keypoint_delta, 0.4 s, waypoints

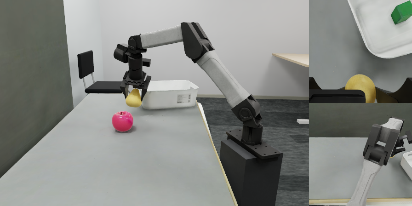R -90 316 1097, -3 90 43, 98 10 -16, 63. Camera 393, 0 29 96, 100 0 0

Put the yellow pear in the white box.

R505498497515505494493498498
